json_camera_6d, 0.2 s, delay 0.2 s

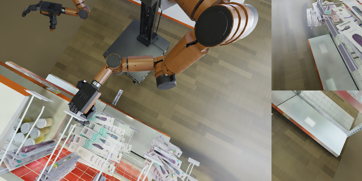R -715 -521 996, -32 75 58, 87 48 -14, 150, tips -94 -46 167, -185 -207 115, -161 -231 111, -37 -91 43, -19 -109 35. L -257 112 717, 23 46 85, -9 89 -46, 74, tips -94 70 153, -120 145 153, -96 166 152, -37 91 43, -18 109 35. Base. Head 24 29. Camera 1605, 0 -18 -98
{"right": {"position": [-0.715, -0.521, 0.996], "rotation": [0.383, -0.457, 0.803, 0.867, 0.479, -0.140], "gripper": 0.150, "thumb": [-0.094, -0.046, 0.167], "index": [-0.185, -0.207, 0.115], "middle": [-0.161, -0.231, 0.111], "ring": [-0.037, -0.091, 0.043], "little": [-0.019, -0.109, 0.035]}, "left": {"position": [-0.257, 0.112, 0.717], "rotation": [0.968, -0.028, -0.250, -0.092, 0.886, -0.455], "gripper": 0.074, "thumb": [-0.094, 0.070, 0.153], "index": [-0.120, 0.145, 0.153], "middle": [-0.096, 0.166, 0.152], "ring": [-0.037, 0.091, 0.043], "little": [-0.018, 0.109, 0.035]}, "base": [0.000, 0.000, 0.000], "head": [0.421, 0.498]}

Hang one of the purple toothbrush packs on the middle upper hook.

{"right": {"position": [-0.715, -0.521, 0.996], "rotation": [0.384, -0.457, 0.802, 0.866, 0.480, -0.142], "gripper": 0.150, "thumb": [-0.094, -0.046, 0.167], "index": [-0.184, -0.207, 0.115], "middle": [-0.161, -0.231, 0.111], "ring": [-0.037, -0.091, 0.043], "little": [-0.019, -0.109, 0.034]}, "left": {"position": [-0.267, 0.121, 0.723], "rotation": [0.958, -0.053, -0.281, -0.070, 0.909, -0.412], "gripper": 0.073, "thumb": [-0.094, 0.070, 0.153], "index": [-0.120, 0.145, 0.153], "middle": [-0.096, 0.166, 0.152], "ring": [-0.037, 0.091, 0.043], "little": [-0.018, 0.109, 0.035]}, "base": [0.000, 0.000, 0.000], "head": [0.418, 0.497]}
